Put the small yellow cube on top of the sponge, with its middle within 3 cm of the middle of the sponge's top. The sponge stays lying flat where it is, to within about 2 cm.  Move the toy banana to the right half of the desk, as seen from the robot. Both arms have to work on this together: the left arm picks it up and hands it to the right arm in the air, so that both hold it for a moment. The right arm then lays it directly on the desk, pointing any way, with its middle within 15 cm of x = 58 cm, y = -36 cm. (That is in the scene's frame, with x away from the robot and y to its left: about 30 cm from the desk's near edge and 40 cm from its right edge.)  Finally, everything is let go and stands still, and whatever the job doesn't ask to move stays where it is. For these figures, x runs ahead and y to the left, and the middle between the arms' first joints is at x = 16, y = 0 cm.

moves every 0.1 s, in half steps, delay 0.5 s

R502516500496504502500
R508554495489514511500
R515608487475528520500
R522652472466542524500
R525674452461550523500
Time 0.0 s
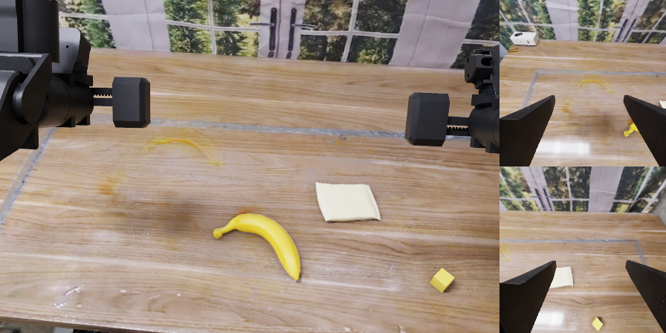C549 R570604364508563577600499491087 L445605377507565576600497494086

R523680432461554521500
R522668418463556517500
R520644412469552510500
R515606423476540506500
R509564449486526503500
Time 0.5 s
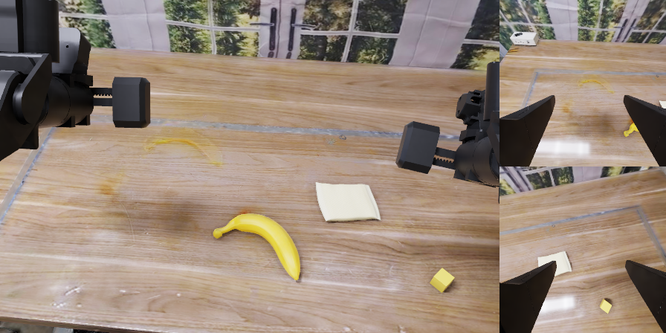C549 R573632358516580558593508464086 L445605377507565576600497494086

R503524480494512500500
R500504498
hold
hold
hold
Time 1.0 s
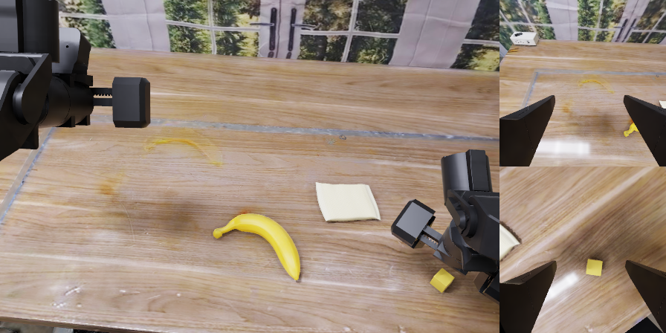C549 R577663340525592528572502431086 L445605377507565576600497494086

L502502502500502502500
L510510505496508504500
L523522508493518509500
L537532514489530515500
L547542515487538519500
L557550514487544521500
L565558514486552523500
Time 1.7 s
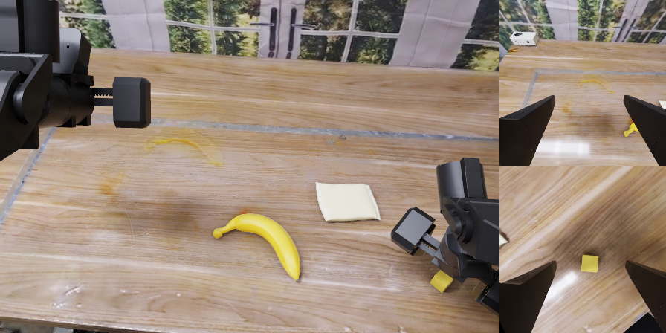C549 R577663339526592528571501430086 L445606377507566575600498492086

L571564511486558523500
L577568505486562523500
L580574499485566521500
L582576492487568521500
L581578486487570517500
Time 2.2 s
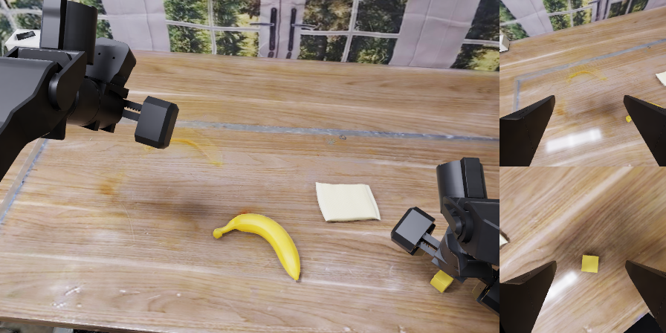C549 R577663340526592528571501430086 L458617381520576562591510459086

L577574481489568515500
L575572477491566511500
L568568473493564509500
L562564470492560507500
L554556470494552504500
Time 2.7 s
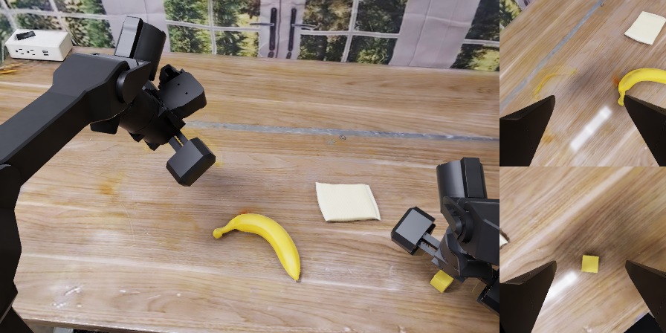C549 R577663340526592528571501430086 L478636380534587536551515415086

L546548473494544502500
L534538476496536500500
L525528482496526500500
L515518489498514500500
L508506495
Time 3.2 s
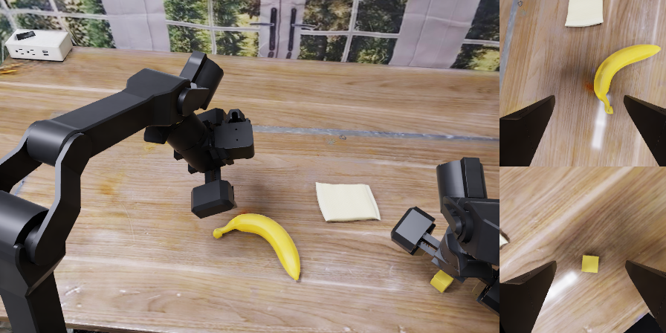C549 R577663340526592528571501430086 L494653373540591509500510400086

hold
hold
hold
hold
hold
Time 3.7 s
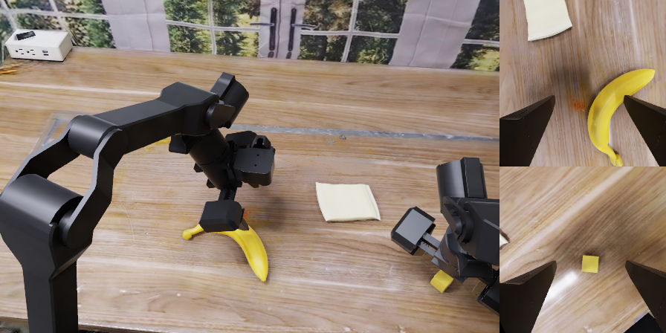C549 R577663340526592528571501430086 L500659369540592498481507402086

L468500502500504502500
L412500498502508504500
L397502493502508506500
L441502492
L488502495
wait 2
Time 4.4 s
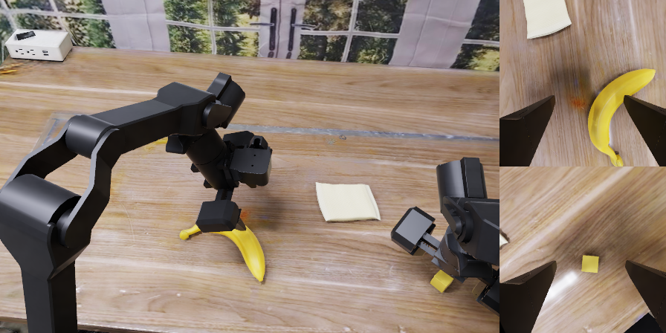C549 R577663340526592528571501430086 L493659369539592498479507403086

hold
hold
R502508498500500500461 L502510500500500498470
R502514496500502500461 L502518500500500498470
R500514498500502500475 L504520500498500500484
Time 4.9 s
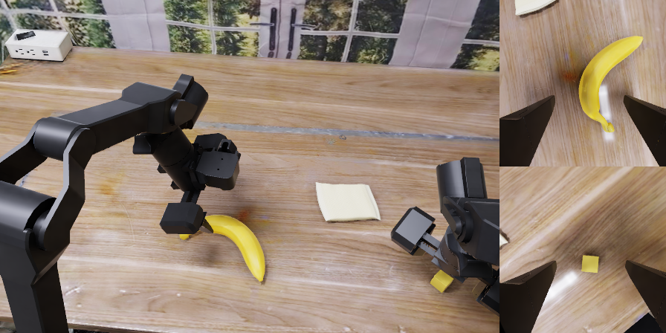C549 R577663340526592528571501430086 L486659368538593498476507403086

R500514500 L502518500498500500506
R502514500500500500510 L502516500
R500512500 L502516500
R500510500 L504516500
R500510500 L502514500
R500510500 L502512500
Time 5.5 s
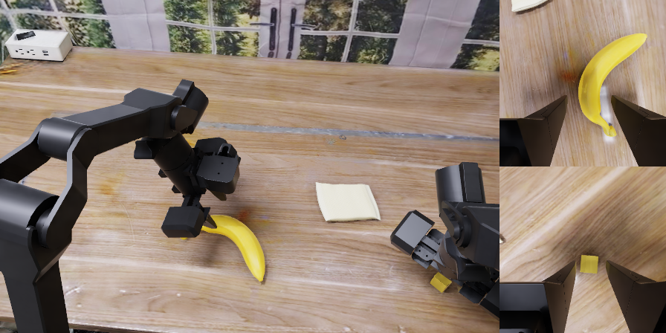C549 R578666339527592528571501429050 L486662368538592497477507403058

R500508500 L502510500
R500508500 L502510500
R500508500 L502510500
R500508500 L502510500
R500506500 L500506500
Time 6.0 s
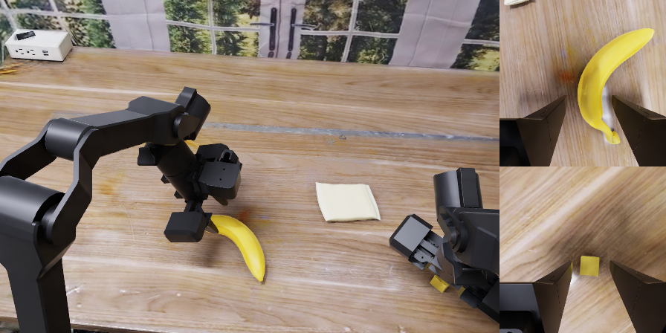C549 R578668339527592528570501429046 L486666368538592497477507403056

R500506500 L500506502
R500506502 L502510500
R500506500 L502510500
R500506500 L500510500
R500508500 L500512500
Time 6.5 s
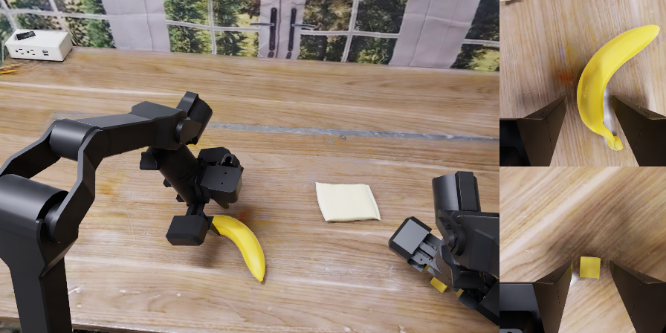C549 R578670340527592528570501429046 L487668368538592497477507403056

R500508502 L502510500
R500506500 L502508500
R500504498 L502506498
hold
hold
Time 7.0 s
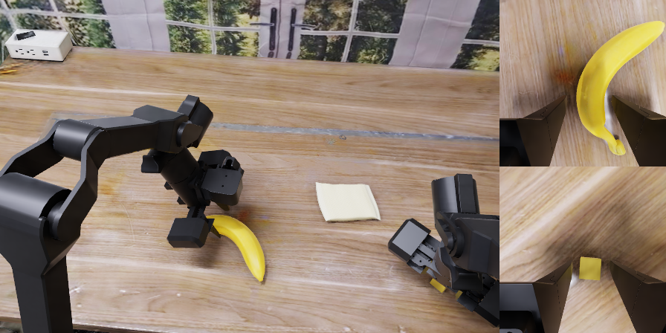C549 R578671340527592528570501429046 L487670368538592497477507403056

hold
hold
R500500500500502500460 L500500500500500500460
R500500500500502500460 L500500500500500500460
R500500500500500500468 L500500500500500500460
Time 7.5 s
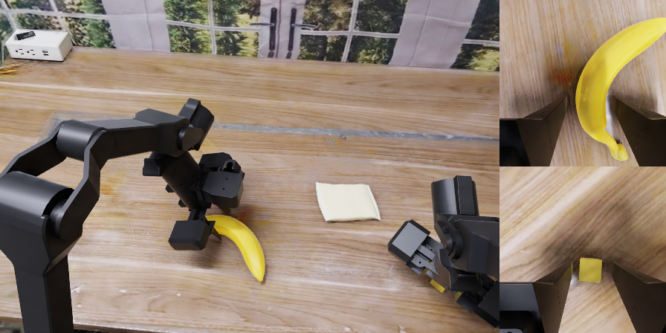C549 R578672340527592528570501429046 L487671368538592497477507403056

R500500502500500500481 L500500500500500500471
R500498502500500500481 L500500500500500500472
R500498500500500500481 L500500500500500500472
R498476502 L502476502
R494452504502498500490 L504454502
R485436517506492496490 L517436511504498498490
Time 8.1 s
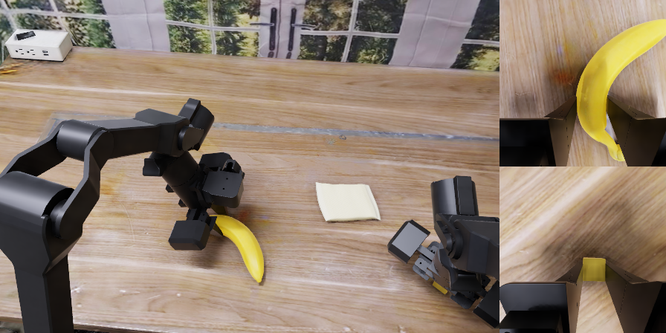C549 R578672340527592527570501429020 L487671368539592497477507403030

R478434526508488493490 L525434518506496498490
R469436540511484491490 L538438525506494496490
R465442542511482491490 L542442527506492496490
R478464528508490493490 L525466516504494498490
R493488509 L508488505
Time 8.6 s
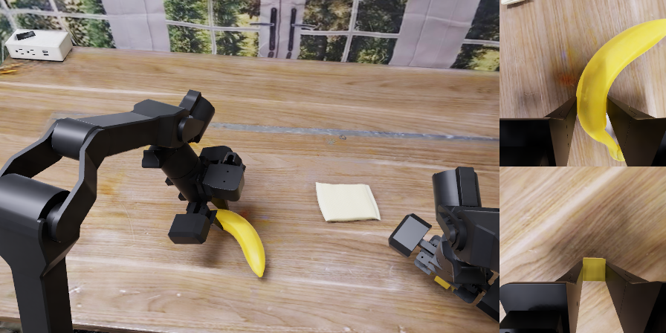C549 R577665341527592529572501430020 L488664369539592497477507403030

hold
hold
hold
hold
R495500510498494500490
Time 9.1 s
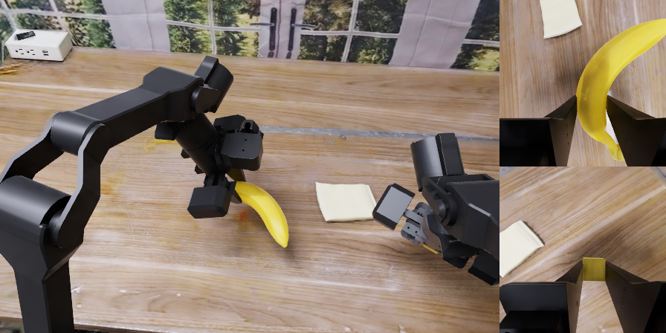C549 R571655348529588538579501438020 L495653373541591503482511402030

R477500538496480500490
R451504572494460502490
R430510597492444503490
R417520608492436501490
R409528608494434500490
R412534596496438500490
R423532577498448500490
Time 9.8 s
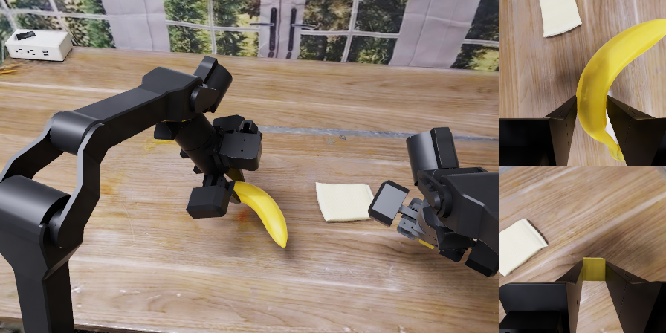C549 R567655354523589539586500448020 L495653374541591503482511402029

R451522545500468500490
R479510517500488500490
R496502504
hold
hold
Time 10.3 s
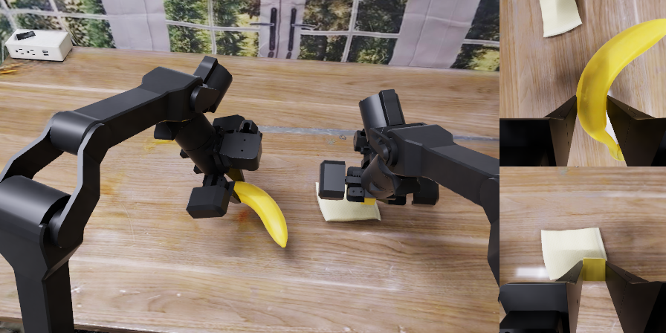C549 R547662378501591540600500499020 L495653374541591503482511402029

hold
hold
R498506498
R500508500
R500510500
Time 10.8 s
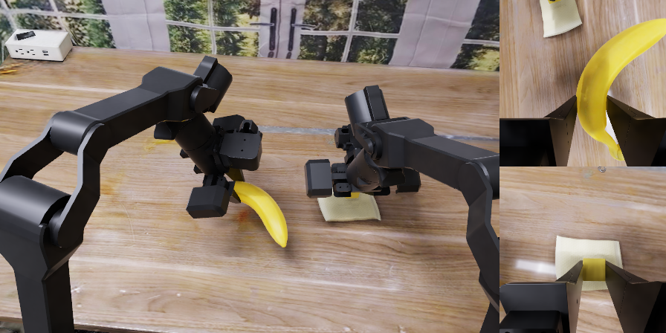C549 R544664381499591541600500504020 L495653374541591503482511402029

R500510502
R500510500
R500508500
R500510500
R500510500
R500510500
R500508500
R500508500
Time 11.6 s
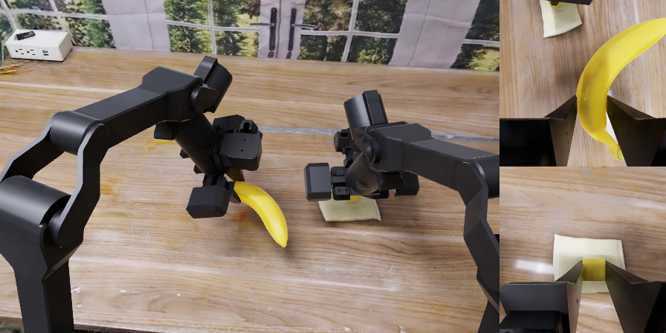C549 R544666381499591540600500504020 L495653374541591503482511402029

hold
hold
hold
hold
R500500500500498502540
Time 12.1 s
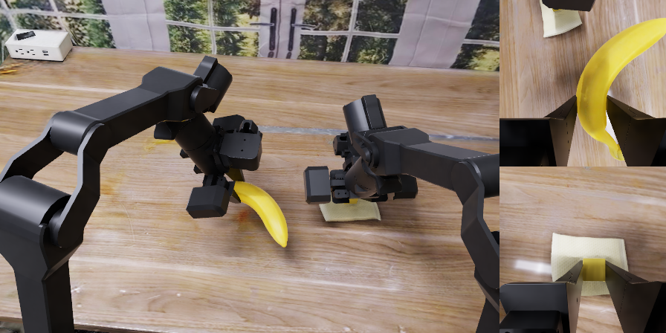C549 R544668381499591540600500504020 L495653374541591503482511402029

R500500500500498502540
R500496498500500500540
R500492498500500498529
R497470492502498500509
R493450486504496502506
R476426474514486503500
R461412465520476503500
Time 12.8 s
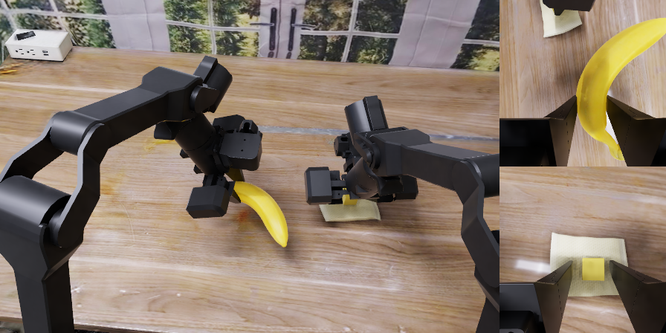C549 R545668381498591540600501504065 L495653374541591503482511402029

R453418459524470504500
R453426461524470504500
R451434461526470504500
R451436463526470504500
R451442463526470506500
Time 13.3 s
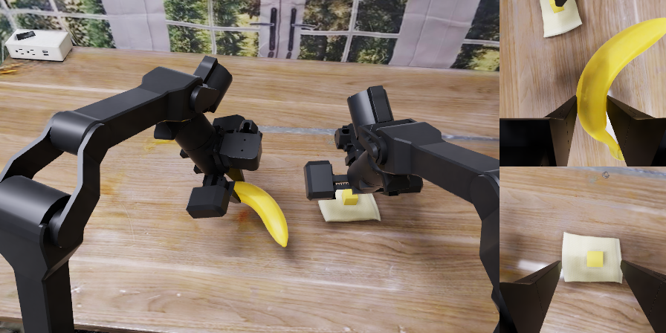C549 R541655376493588547599501513074 L495653374541591503482511402029

R451440463526470506500
R452444465524470504500
R452444465526470504500
R470470478516482503500
R489488493506494502500
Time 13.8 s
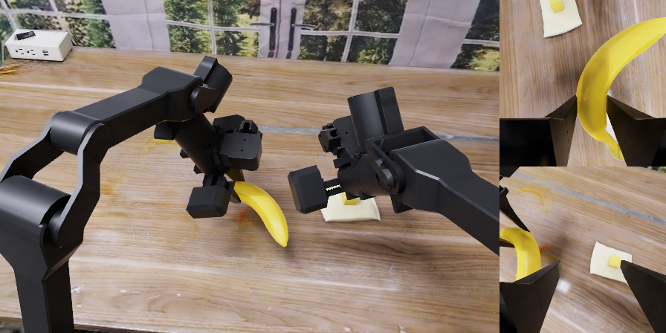C549 R529639367475575561593499538074 L495653374541591503482511402029

hold
hold
hold
hold
L524476500504490498490
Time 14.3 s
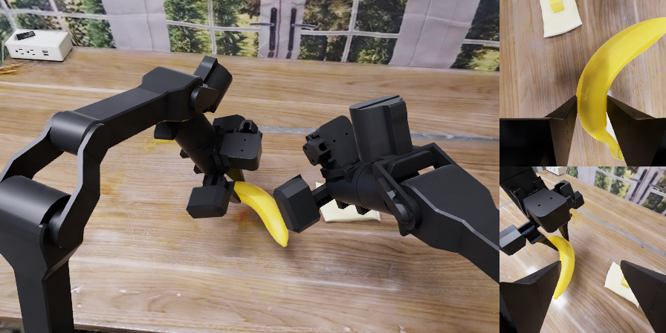C549 R520629361461564566584495554074 L495653374541591503482511402029

L546452505508480495490
L552430502510478495490
L542422499510480495490
L524428496506486498490
L516436493504492498490
L505448492
L501454492
L500464494
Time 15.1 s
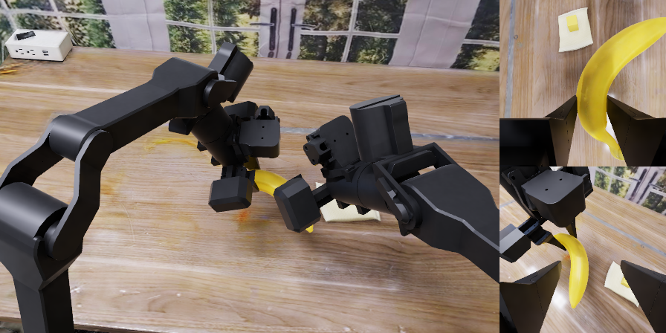C549 R520629361461564566584495554074 L504642374542590513494517402029

L500472494
L500484498
L500494498
hold
hold
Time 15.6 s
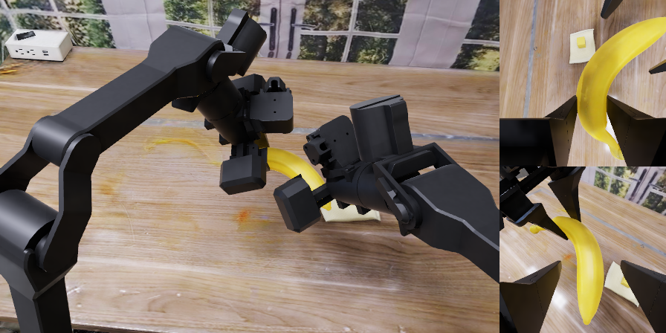C549 R520629361461564566584495554074 L506629372542589516498519402029

hold
R500500500500500500460
R500500500500500500460
R500500500500500500460
R502500500500500500462
R502500500500500500470
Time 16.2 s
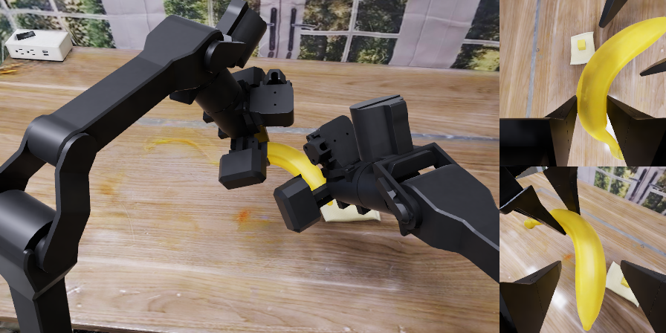C549 R520629361461564566584495554074 L506627372542589517498519402029

R502500500500502500471
R502500500500502498472
R502502502500500498472
hold
hold
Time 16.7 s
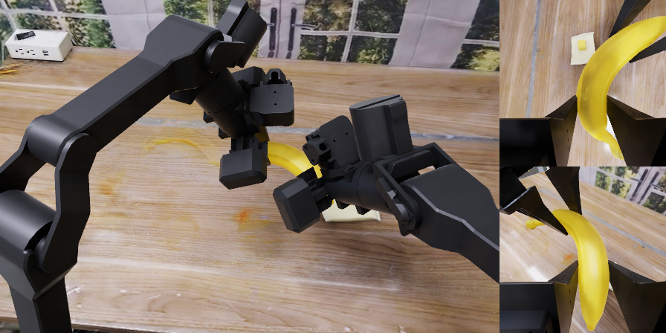C549 R520629360460564566584496555029 L506627372542589517499519402029

hold
hold
hold
hold
hold
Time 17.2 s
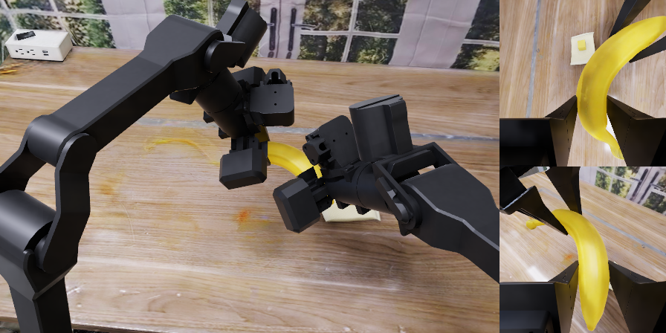C549 R520629360460564566584495555029 L506627372542589517499519402029

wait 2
L500500502500498500540
L498500500500498500540
L498498500500500500540
L498494500500500500522
R496500496 L492474497
L483454493
L478440494
L477436492
L477432492
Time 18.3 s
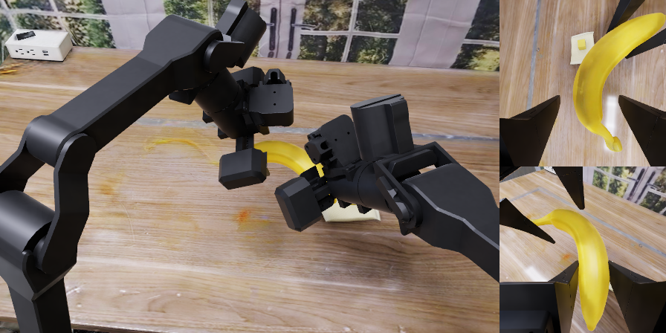C549 R521629361462564566584494554029 L505627372542589517499519402074

L477434492
L486462495
L496488498
L502504500
hold
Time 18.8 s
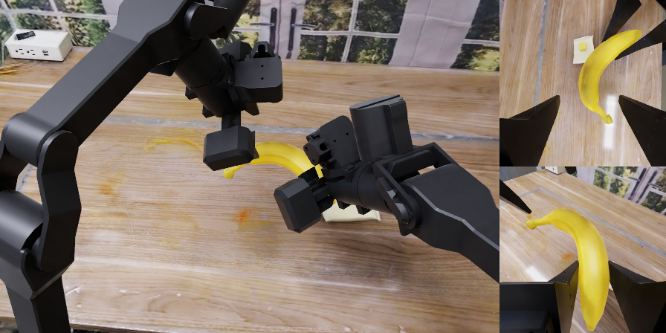C549 R521629361462564566584495554029 L500612370542589517499519402074

hold
hold
hold
R515506513498510502490
R555530536492532507490
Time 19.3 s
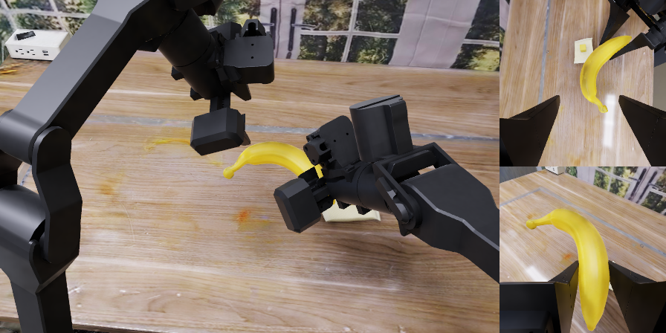C549 R521629361462564566584495554029 L498607369542589517499519402074

R611562565487560511490
R667590575483586515490
R707604562483602519490
R727610535485608521490
R729608502491608521490
R705594474495598518490
R662574463499578512490
R596546469498548506490
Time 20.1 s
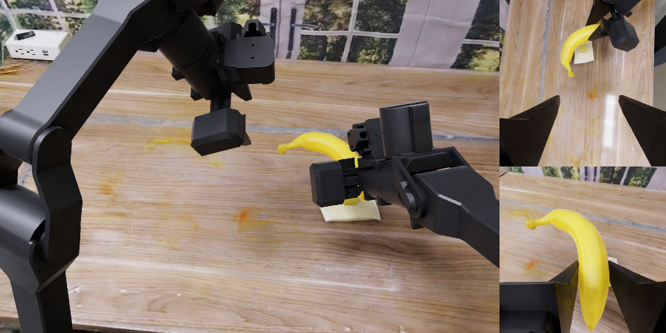C549 R550645374494570572600507501029 L498607369542589517499519402074

R539520485500520502490
R508506495
hold
hold
hold
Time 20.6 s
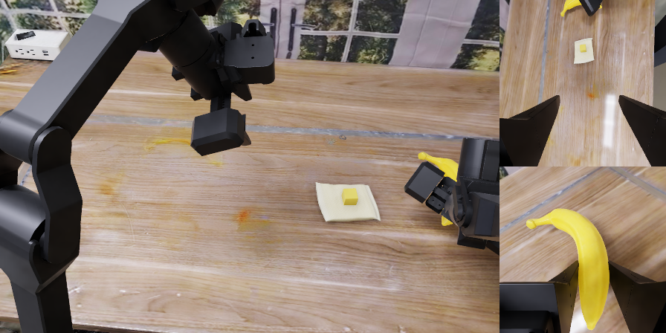C549 R594665370535574557572517433029 L498607369542589517499519402074

R500504500
R500508500
R500510498
R502512498
R500512498
R500510500
R500510500
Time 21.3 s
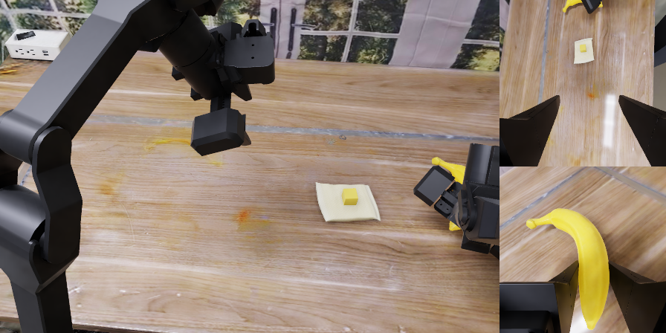C549 R595666370535575557571518432029 L498607369542589517499519402074

R500510500
R500512498
R500510500
R500506500
hold
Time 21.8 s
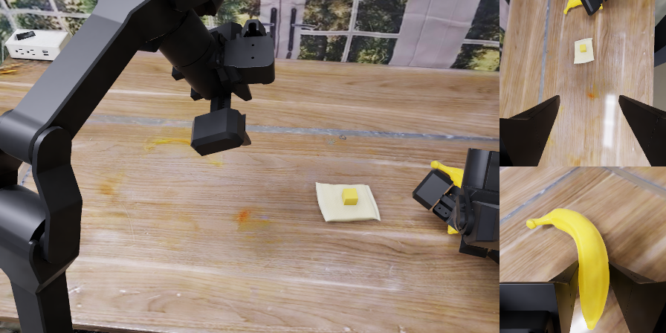C549 R595669370535575557571518432029 L498607369542589517499519402074

hold
hold
hold
hold
R500500498498500500534
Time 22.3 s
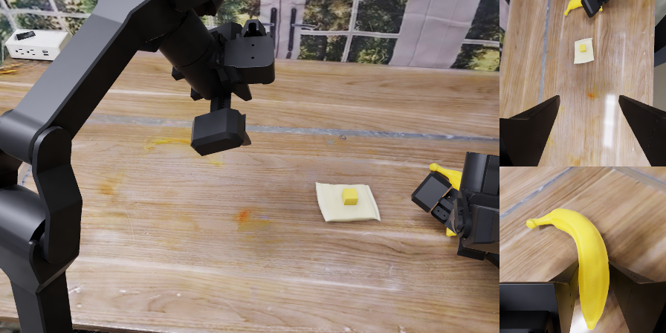C549 R595670370535575557571518432029 L498607369542589517499519402074

R498498500498500500534
R498496498500500500532
R498494498500500500511
R495474490
R491452485
R484420473
R480398465
R486432477
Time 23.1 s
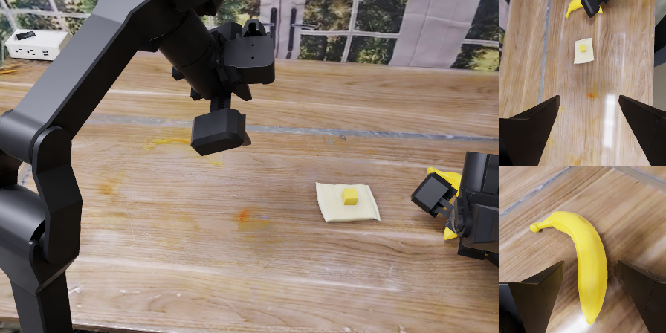C549 R595670370535575556571517432062 L498607369542589517499519402074

R495478492
hold
hold
hold
hold
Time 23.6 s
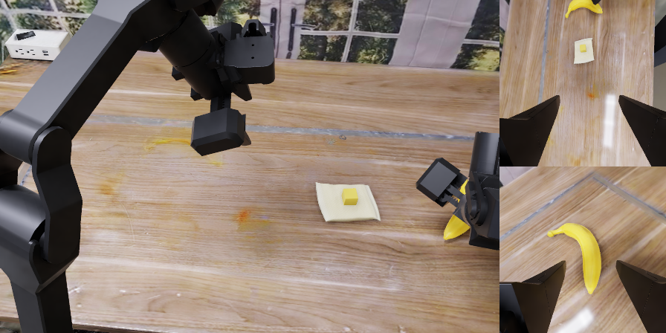C549 R591653364535575556572517432062 L498607369542589517499519402074

hold
hold
hold
hold
hold
